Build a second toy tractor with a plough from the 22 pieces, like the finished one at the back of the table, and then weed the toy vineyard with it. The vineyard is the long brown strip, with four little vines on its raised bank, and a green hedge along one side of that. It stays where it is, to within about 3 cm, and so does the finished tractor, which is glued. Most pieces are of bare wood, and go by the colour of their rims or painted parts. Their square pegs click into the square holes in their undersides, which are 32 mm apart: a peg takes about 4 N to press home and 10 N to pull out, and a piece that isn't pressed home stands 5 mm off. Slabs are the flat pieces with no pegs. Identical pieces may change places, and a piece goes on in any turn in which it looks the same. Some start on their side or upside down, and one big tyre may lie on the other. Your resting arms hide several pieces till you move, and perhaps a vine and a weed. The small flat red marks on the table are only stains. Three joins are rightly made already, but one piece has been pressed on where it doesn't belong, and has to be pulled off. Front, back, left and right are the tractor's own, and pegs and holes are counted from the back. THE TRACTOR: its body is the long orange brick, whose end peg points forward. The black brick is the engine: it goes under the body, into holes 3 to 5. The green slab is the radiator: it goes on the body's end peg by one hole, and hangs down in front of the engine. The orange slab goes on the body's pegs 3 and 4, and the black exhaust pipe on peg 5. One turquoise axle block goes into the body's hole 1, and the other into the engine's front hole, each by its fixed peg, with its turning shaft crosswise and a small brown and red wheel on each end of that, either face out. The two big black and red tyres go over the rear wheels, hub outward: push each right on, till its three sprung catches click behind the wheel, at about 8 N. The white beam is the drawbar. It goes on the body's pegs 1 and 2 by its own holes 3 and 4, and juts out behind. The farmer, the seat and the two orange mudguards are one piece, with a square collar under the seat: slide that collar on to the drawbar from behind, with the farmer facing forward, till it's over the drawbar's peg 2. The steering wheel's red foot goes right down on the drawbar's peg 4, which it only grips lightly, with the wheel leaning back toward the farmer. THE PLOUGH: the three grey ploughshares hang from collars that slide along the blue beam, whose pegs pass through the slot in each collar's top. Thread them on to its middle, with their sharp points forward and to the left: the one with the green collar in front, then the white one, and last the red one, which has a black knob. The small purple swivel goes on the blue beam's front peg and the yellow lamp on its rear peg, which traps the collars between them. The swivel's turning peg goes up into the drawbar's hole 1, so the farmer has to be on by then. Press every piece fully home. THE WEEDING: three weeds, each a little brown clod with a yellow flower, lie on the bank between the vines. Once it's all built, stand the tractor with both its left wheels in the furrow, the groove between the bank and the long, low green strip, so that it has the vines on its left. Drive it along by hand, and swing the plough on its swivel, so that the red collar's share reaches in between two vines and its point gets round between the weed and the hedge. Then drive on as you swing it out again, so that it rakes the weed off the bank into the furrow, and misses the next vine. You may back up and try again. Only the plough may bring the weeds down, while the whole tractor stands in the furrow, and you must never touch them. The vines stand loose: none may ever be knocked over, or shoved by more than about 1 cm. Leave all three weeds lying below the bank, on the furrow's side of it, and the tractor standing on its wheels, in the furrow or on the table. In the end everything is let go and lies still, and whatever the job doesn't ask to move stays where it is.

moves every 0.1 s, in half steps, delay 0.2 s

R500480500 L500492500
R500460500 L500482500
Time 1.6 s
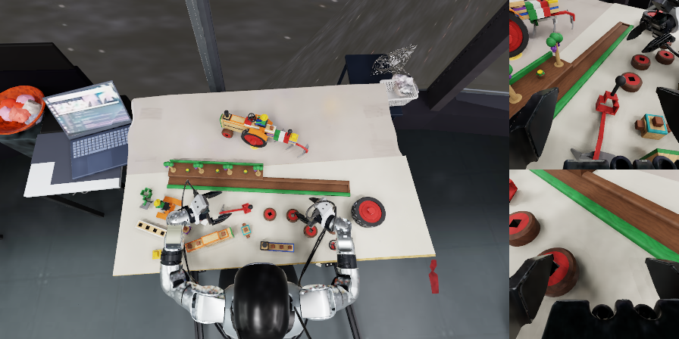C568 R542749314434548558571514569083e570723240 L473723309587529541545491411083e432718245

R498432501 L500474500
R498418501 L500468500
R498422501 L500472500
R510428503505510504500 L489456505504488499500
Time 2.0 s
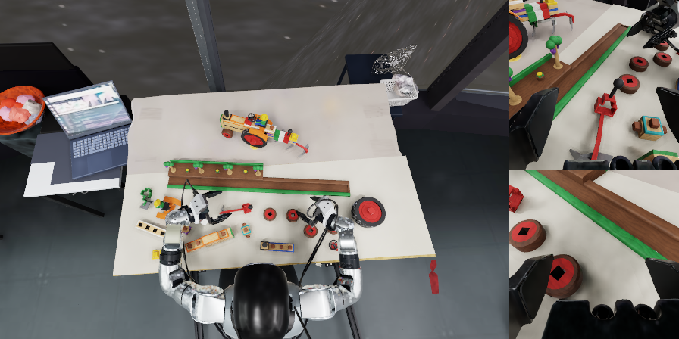C568 R543742314435549558571513569083e572721241 L473721309587529540545490411083e432718246

R523428508511520505500 L477438509508476497500
R539434509517530503500 L457436509508466497500
R550446508516534501500 L443446507507460500500
R556454509516536501500 L428462506505456504500
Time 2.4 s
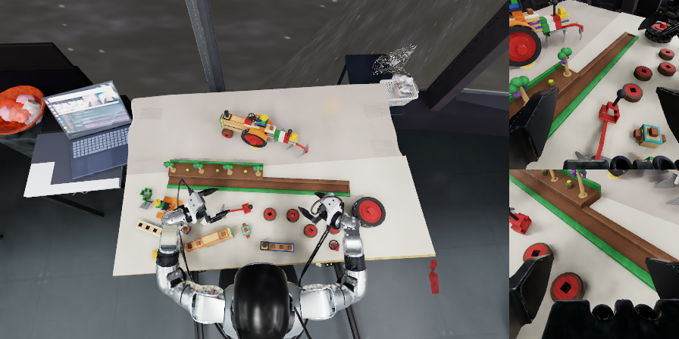C568 R545730315438545564576512564083e574719241 L470713310583527549552492415083e430716246

R559458509516536501500 L419468504506454505500
R559464507514534499500 L412478502504454505500
R558466505512530499500 L411484500504456505500
R541476502507520500500 L434488501502470506500
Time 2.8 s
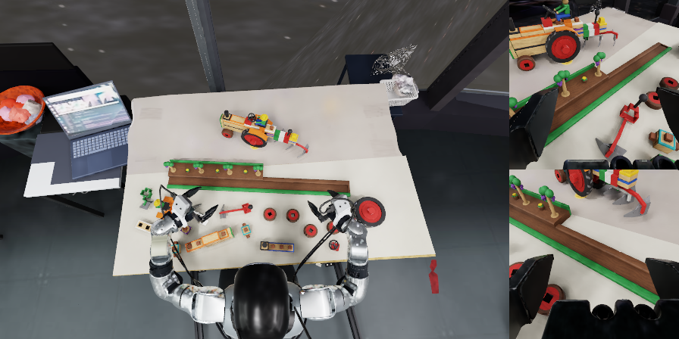C568 R554722317453538580588507548083e574720239 L458707311567526569573495431083e428715242

R540480501507520500500 L434490498502470506500
R543478501510522500500 L423494496500466507500
R539480499507520500500 L429498495499468506500
R542476499507520500500 L428496493502468506500
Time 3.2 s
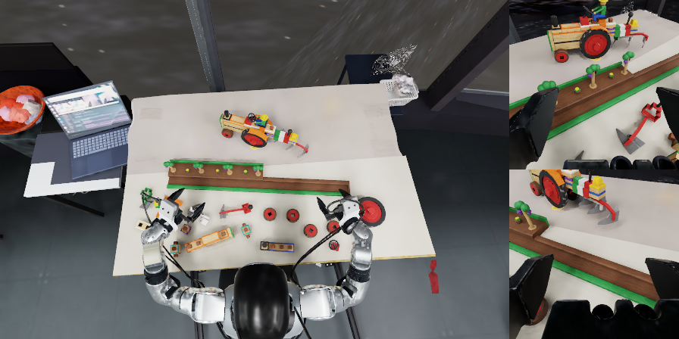C568 R562717317465534588593504535083e573720238 L446705311552527581585497447083e428715238

R545474497507522500500 L419496490502466506500
R540476498507520500500 L426498490501468504500
R539472496510520500500 L423498486500468503500
R542468497510522500500 L415498482500464503500
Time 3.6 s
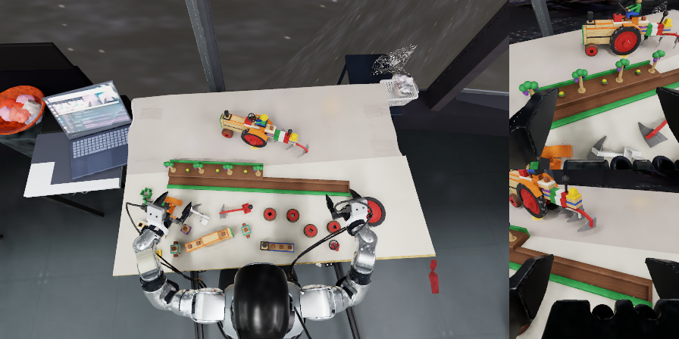C568 R570713317477530593597502523083e573721237 L434705310536527589593499463083e427715234

R539470496510520500500 L423500482500468503500
R540468493508518501500 L423500479500466500500
R539468492508518501500 L424502476500468500500
R536466491508518501500 L428502476499468498500
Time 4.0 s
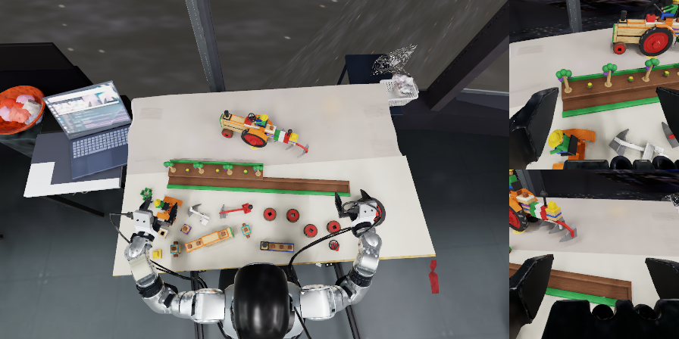C568 R577709317489524596599501511083e572721238 L422704307519527595598500480083e427715232

R523476494507512500500 L448502483498478501500
R518480494506510501500 L459504485499482498500
R517482493506510501500 L461506484499482498500
R517482493503508500500 L463504483499482498500
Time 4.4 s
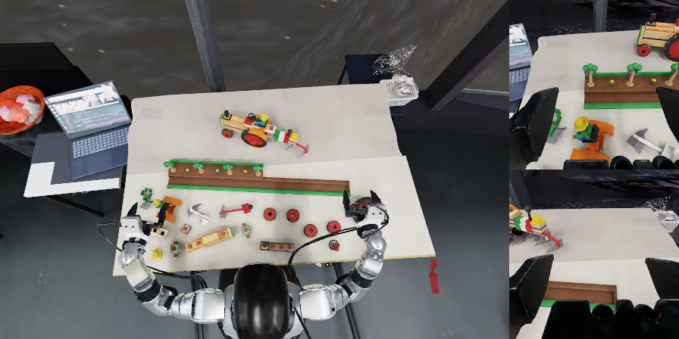C568 R583704315498519598600502502083e573721239 L412704304505526596600499495083e427715230

R513484493503506500500 L467506485499484498500
R509488496503506500500 L472506488497488500500
R509490496503506500500 L475506489497490500500
R508490497503504500500 L477506489497490500500
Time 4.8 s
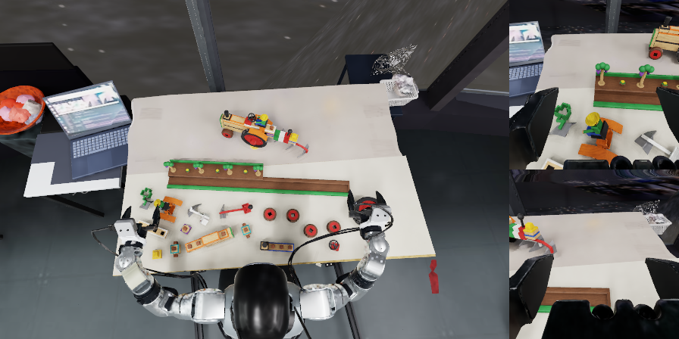C568 R586701314503517599600502496083e573721240 L407704302498525597600498503083e428716229

R508490497503504500500 L477504489497488500500
R508488497 L477506489497490500500
R503492498 L484506492498492501500
L489504495
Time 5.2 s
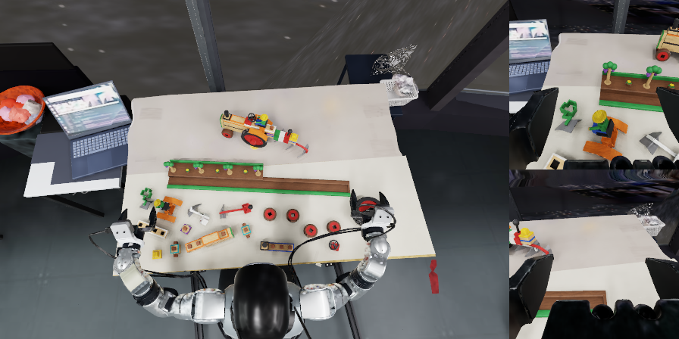C568 R588699313506515599600503493083e573721240 L404704301493525597600496508083e428716229

L493504497
L495502496
L496500498
L496502498
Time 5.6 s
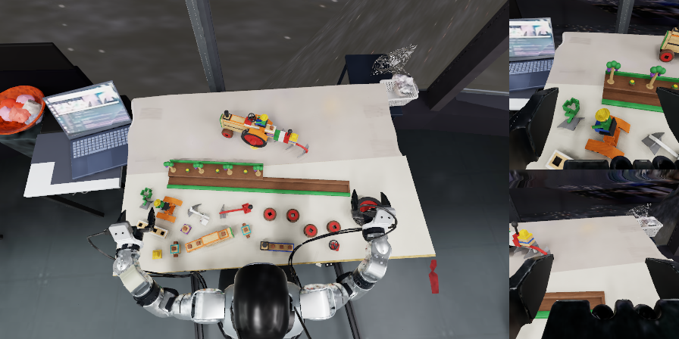C568 R588698313507515599600503493083e573720240 L403704300492525597599496510083e428716229

L496502498
hold
hold
hold
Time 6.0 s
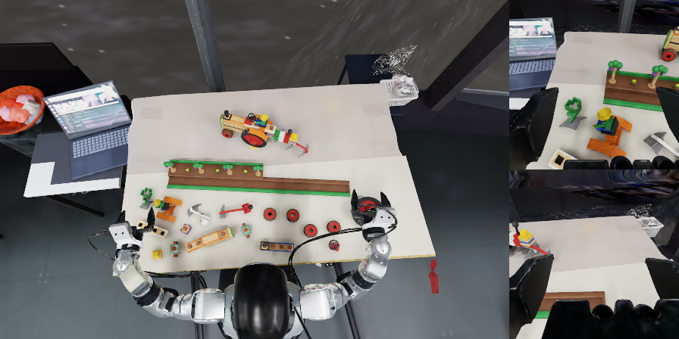C568 R588698313507515599600503493083e573720240 L402704300491525596599497511083e428716229

hold
R474512512500488493470 L513512493494510502470
R449524522498474487470 L523524488490518503470
R435530523499466481483 L531528485488524504483
R434532518496464481500 L533526488491526504500
